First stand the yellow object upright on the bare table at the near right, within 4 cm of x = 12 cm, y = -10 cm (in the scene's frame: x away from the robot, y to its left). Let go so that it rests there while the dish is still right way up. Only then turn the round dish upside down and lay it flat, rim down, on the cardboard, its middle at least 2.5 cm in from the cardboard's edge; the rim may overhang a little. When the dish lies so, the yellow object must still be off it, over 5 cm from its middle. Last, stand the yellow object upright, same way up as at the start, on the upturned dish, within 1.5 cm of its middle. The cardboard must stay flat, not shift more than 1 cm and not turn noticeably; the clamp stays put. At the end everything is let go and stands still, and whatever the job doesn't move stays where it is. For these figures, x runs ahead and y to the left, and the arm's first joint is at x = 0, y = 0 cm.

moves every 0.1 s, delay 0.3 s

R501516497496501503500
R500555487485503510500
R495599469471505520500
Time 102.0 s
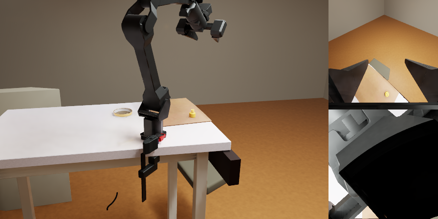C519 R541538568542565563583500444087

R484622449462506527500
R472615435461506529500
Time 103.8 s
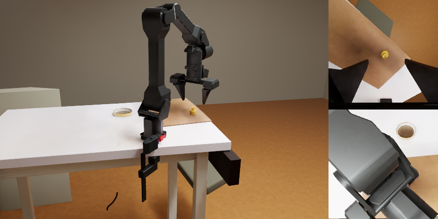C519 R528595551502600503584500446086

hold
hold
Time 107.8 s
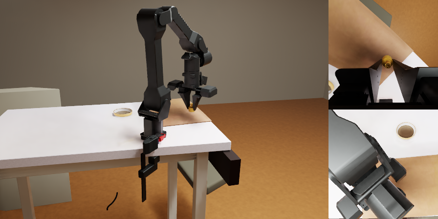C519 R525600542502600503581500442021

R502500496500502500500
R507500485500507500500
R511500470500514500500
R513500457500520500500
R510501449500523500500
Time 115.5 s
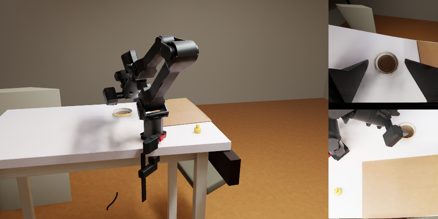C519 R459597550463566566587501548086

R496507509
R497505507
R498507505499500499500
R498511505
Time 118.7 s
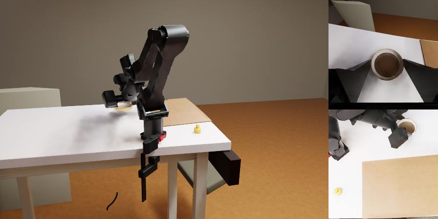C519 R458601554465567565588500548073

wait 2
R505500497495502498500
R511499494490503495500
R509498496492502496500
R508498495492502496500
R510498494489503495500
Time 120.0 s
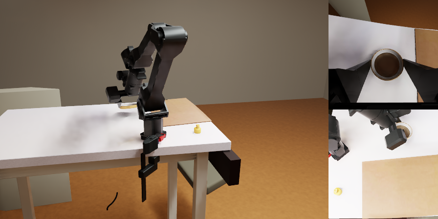C519 R465599550478585547591500541073

R508498495491503497500
R509498496492503497500
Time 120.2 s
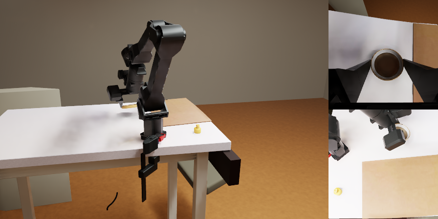C519 R467599549481588544592500539073

R512499494489504496500
R509499495491503497500
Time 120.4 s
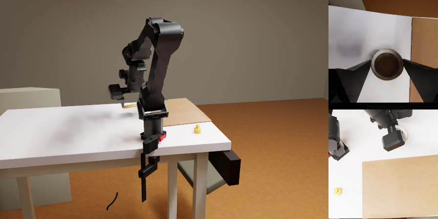C519 R468599548484591538593500537073

R508499495491503497500
R510499494488504496500
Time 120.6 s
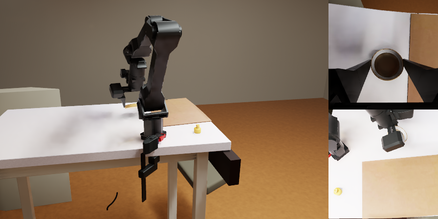C519 R471598547488594531594500534073

R509499496491504497500
R509499495491504497500
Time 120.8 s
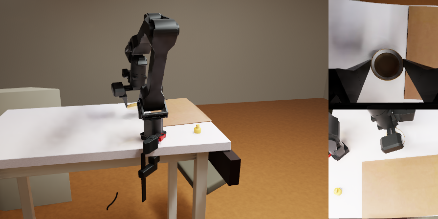C519 R472598546490596526595500533073

R511498493489505496500
R509498496492504497500
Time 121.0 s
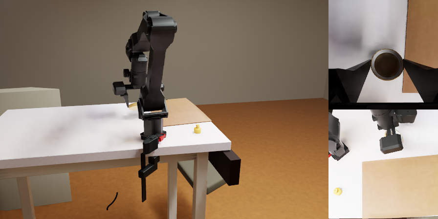C519 R474598545493598520595500530073

R509499495491504498500
R511499494488505497500
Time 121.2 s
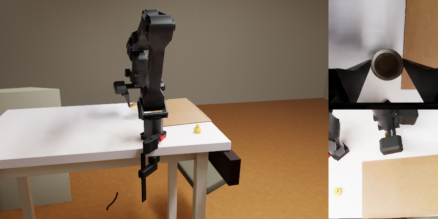C519 R476597544495599514596500528073

R509499496491504498500
R508499495491504498500
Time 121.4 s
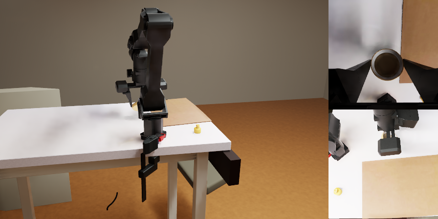C519 R478597543498600508597500525073

R511499494488506498500
R509498496491505498500
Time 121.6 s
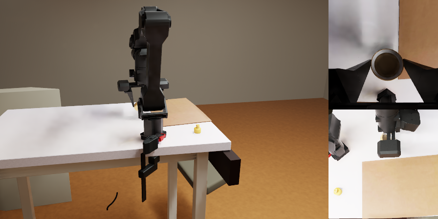C519 R480597542500600499598500521073

R509499495491505499500
R510499494488506499500
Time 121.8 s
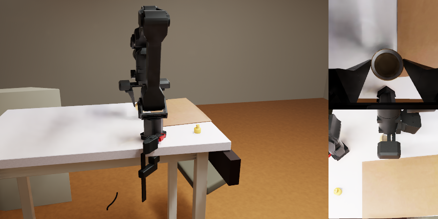C519 R482597541502600492598500518073

R509499496491505499500
R509499496491505499500
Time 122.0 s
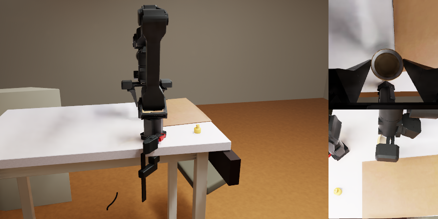C519 R483596541502599487599500515073

R511500494488506499500
R508500496491505499500
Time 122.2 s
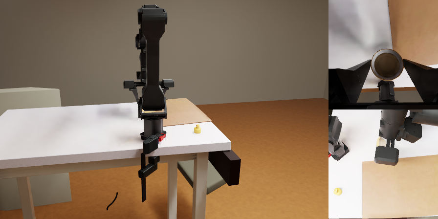C519 R485596539502598479599500511073

R508500495491505500500
R511500494488507500500
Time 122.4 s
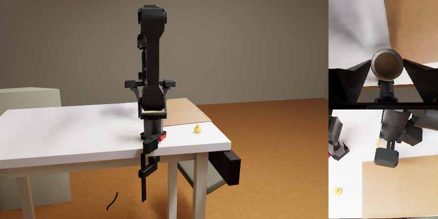C519 R488596538502596471600500506073

R509500496491506500500
R508500496491506500500
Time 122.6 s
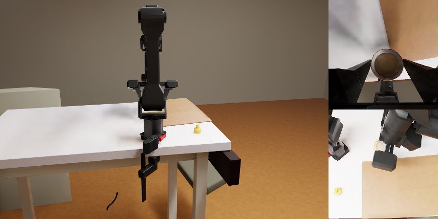C519 R489596538501594466600500503073

R511501495488508500500
R509501496491506501500
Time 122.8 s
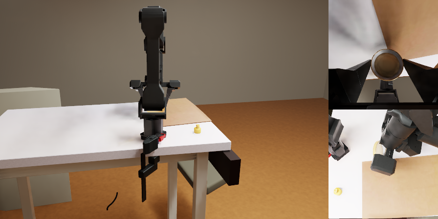C519 R491596536499591459600500498073

R508502496492506501500
R510502495489507501500
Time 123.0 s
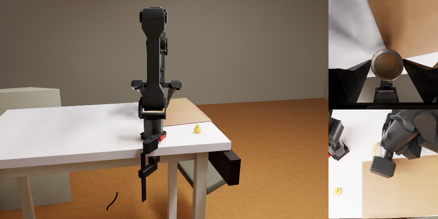C519 R493596536497588452600500493073

R508501497492506501500
R509502498492506502500
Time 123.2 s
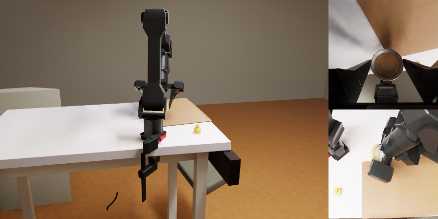C519 R494597535495586449600500490073

R511503499489508502500
R508502499492506501500
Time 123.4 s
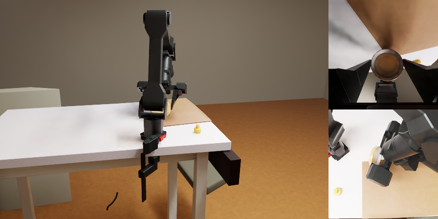C519 R497597534491581442599500485073

R505503504496503501500
R505506509497502501500
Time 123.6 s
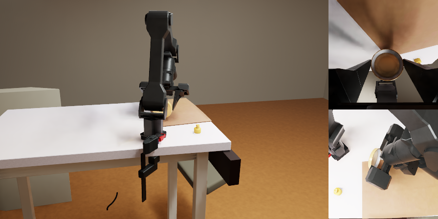C519 R498598534488578439598500481073

R504505507
R503504507
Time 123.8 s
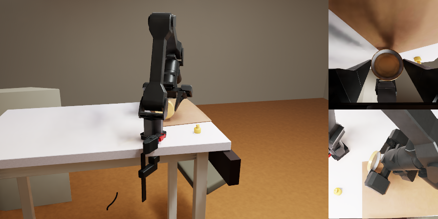C519 R500598534485575436597500478073

R503504510
R502503509
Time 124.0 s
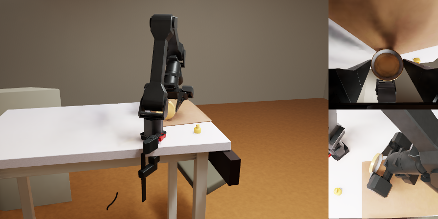C519 R501599536484574435597500476073

R502503509
R503506512
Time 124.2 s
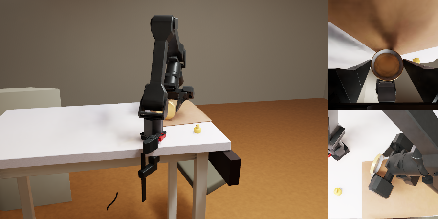C519 R501599537484573434597500476074

R503505510
R502506508
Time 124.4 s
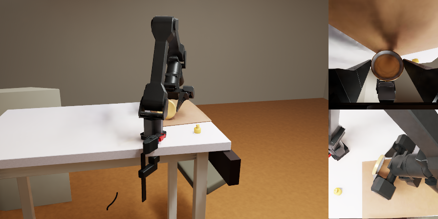C519 R501600538484573433597500476074

R502506508
R502506509
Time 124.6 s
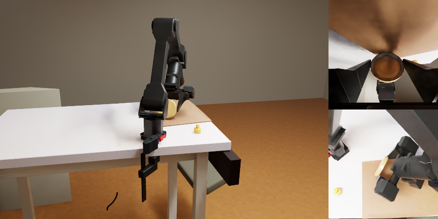C519 R502601541484573433597500476074

R501504505
R501503503
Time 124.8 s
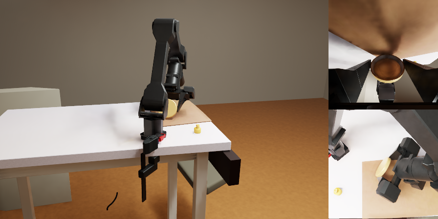C519 R503602543484573434597500476074

R501504504
R501505506
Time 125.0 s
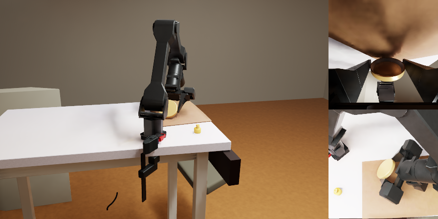C519 R503603544484573434597500476074

R501505505
R501504504
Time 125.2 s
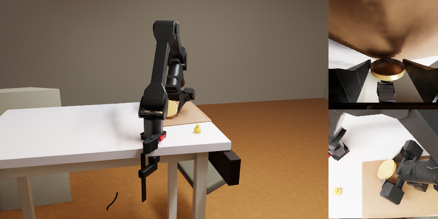C519 R503603544484573434597500476074

R501502502500500500514
R501501501500500500513
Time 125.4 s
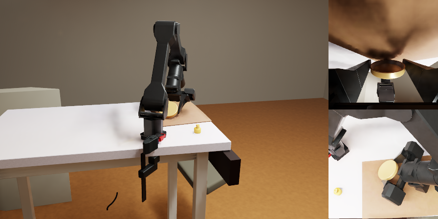C519 R503604545484573434597500476074

R500500500500500500508
hold
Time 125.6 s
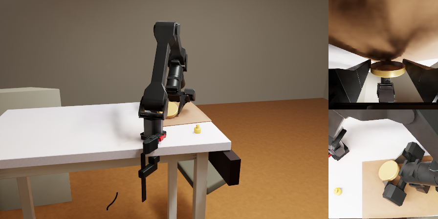C519 R503605546484573434597500476078

hold
hold
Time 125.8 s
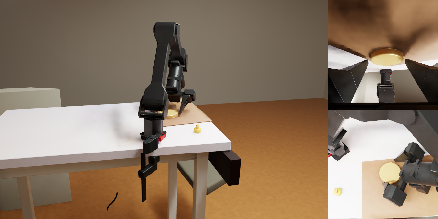C519 R503605546484573434597500476087

hold
R500495500505500499500
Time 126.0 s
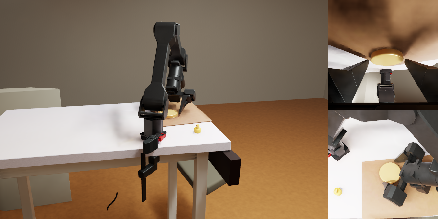C519 R503605546484573434597500476086

R500489500510500498500
R500486499512500497500
R500491500508500498500
R500492500507500498500
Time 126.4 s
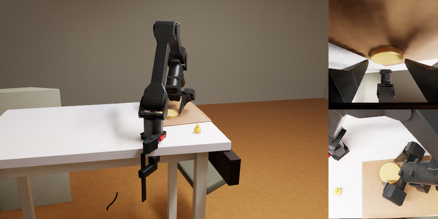C519 R503604546484576437597500476086

R500489500508500498500
R500492500506500498500
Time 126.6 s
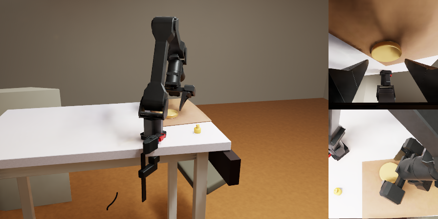C519 R503601546486581443597500476086

R500498500
hold
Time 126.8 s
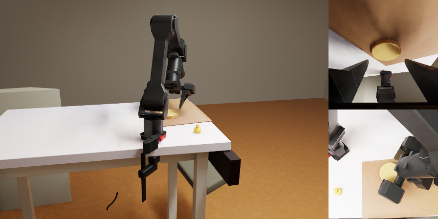C519 R503599546487584447597500476086

hold
hold
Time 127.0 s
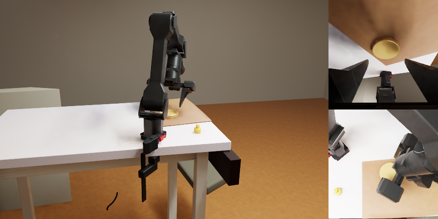C519 R503598546488586450597500476086

R502499498501502500500
R509497494503505499500
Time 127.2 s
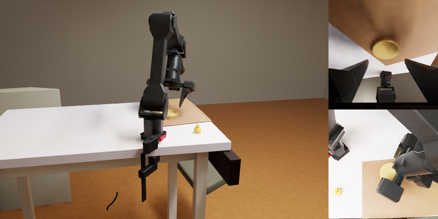C519 R503598546488586450597500476086

R518495489506511499500
R526494482509516497500
R530494476511521495500
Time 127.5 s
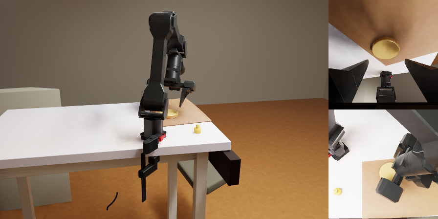C519 R505598545487587452596500473086

R532494470512524493500
R531495465513526492500
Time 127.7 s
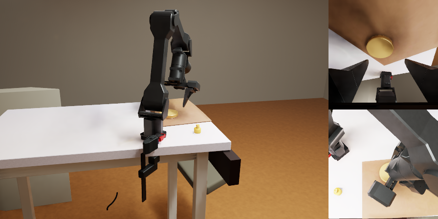C519 R510596542484590459593500463086

R528497461513527491500
R523499459512528489500
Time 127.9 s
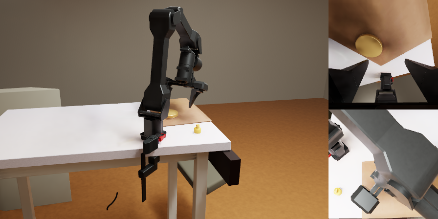C519 R514595538482593467588500452086

R518501460510527488500
R513503462509525488500
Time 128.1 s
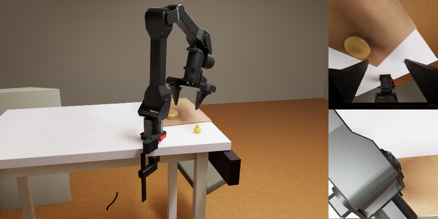C519 R522594528483597482574500433086

R509504466507522489500
R506504472505519490500
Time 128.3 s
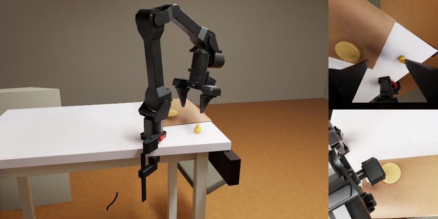C519 R525594522487599489563500423086

R503504479503514493500
R502503488502508495500
